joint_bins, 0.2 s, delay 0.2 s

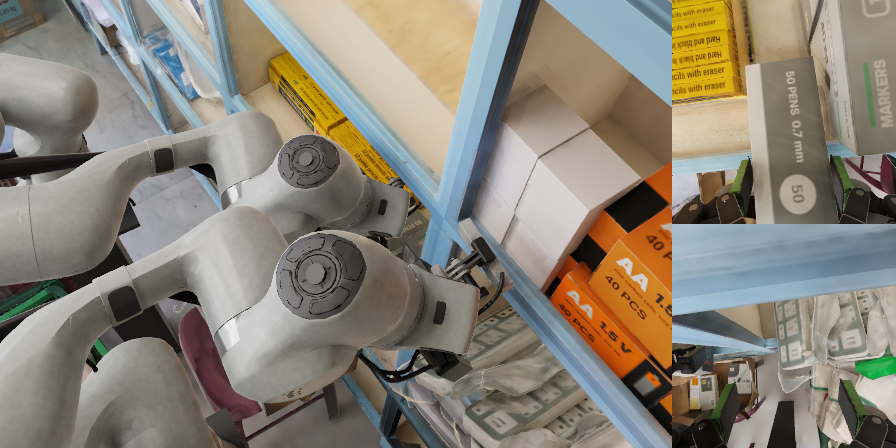R joints -3 -62 -7 -159 -3 124 -5, 349 -355 275, 46 0 -89, 0 -100 -1, 88. L joints 48 -64 -89 -120 -59 120 -17, 398 -141 92, 34 4 -94, 3 -100 -3, 72. Camera 98 -555 1050, 24 43 -87, 87 -49 0

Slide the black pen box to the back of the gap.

128 128 128 128 128 128 128 255 128 128 128 128 128 128 128 246
